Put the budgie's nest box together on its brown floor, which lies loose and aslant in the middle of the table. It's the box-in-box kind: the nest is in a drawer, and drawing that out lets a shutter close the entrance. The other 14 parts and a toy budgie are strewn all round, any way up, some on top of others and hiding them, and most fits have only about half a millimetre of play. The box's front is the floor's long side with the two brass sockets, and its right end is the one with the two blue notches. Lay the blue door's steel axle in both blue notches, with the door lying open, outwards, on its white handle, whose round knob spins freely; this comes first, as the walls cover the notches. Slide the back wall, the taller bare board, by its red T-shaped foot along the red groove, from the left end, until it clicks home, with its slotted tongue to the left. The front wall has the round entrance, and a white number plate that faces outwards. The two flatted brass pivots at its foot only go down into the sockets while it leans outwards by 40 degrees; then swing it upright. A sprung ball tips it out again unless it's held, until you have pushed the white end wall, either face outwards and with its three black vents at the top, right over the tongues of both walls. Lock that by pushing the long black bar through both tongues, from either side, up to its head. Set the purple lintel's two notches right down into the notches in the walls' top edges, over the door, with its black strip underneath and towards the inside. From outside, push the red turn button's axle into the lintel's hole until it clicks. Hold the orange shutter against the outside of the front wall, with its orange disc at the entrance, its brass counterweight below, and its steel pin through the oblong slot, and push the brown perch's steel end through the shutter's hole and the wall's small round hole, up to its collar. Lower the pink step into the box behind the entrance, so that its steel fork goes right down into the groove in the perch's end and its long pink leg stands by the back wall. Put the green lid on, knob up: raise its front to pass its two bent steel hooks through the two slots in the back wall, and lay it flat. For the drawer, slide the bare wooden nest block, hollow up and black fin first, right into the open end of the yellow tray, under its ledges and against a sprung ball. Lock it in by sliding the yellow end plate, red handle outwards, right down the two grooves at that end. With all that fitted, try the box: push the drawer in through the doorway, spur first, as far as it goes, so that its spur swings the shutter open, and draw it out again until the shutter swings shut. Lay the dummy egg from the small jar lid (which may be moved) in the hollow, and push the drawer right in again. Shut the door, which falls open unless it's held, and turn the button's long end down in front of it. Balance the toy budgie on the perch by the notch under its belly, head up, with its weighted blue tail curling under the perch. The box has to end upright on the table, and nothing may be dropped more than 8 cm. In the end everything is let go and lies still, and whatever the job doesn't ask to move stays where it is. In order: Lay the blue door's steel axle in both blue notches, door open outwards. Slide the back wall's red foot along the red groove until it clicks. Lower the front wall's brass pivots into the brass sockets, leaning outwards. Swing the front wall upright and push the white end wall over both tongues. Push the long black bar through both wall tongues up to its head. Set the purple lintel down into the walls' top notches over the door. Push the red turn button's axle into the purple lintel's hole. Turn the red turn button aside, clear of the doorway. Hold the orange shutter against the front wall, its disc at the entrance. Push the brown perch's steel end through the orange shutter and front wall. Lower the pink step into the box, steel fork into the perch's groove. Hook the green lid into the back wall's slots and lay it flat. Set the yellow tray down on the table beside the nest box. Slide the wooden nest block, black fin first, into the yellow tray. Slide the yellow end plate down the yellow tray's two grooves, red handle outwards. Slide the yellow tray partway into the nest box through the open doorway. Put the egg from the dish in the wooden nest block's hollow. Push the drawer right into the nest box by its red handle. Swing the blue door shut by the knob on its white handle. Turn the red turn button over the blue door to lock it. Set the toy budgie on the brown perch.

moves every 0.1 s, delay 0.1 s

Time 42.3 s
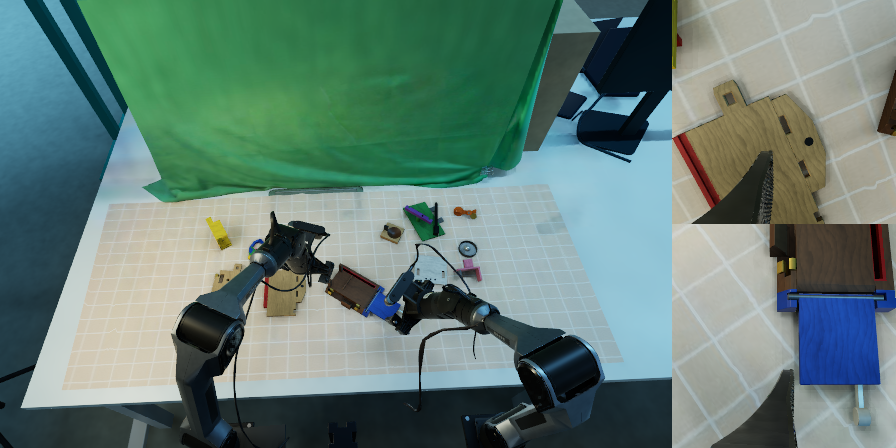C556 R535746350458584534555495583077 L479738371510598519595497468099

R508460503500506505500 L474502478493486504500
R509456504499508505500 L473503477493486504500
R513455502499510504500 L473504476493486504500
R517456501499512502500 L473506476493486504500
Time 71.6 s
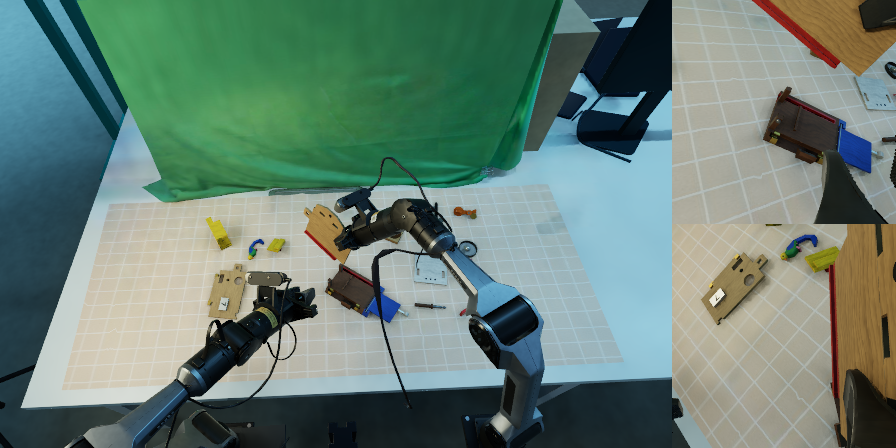C556 R499708375439576520564534569006 L482709344544556570589462474032

R494522529510495491495 L501528507509507508500
R494527528510495490495 L501529508509508509500
R494529530511495489495 L501530509510508510500
R494527528510496490495 L501528507509507509500
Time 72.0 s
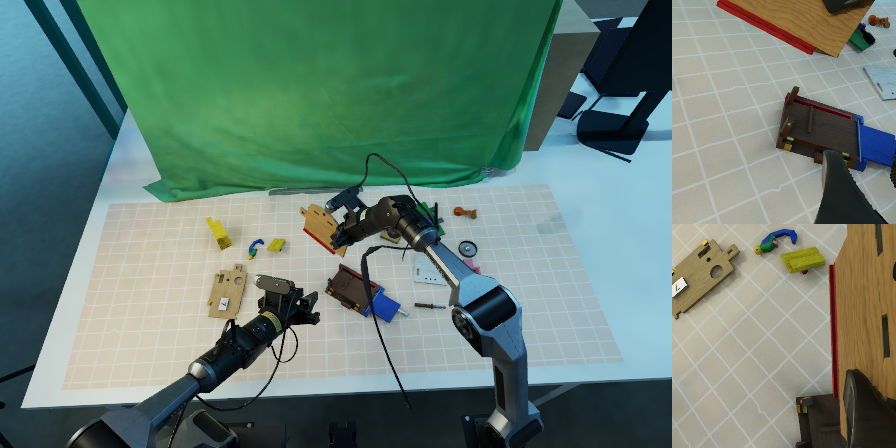C556 R497716383446581523562520576006 L483717347546553572589473463032

R495531525510495490495 L500532508510507510500
R495535522510495491495 L500537510511507510500
R496534516509496492495 L500542512511507509500
R497531510508497493495 L500542513510506509500
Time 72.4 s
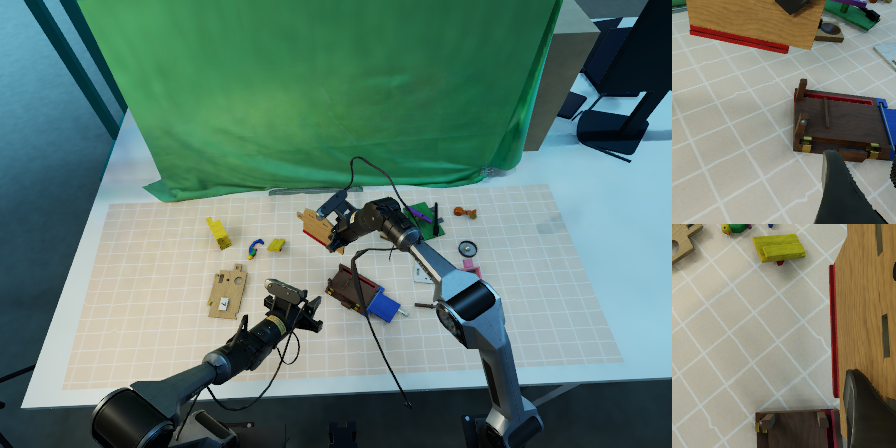C556 R495727390453584527558506581006 L484728350547550573587488452032

R500524504506498495495 L504538517508505506500
R501520501504498497495 L507534519506503505500
R501514502503499498495 L506523515503502502500
R501510501 L507515515
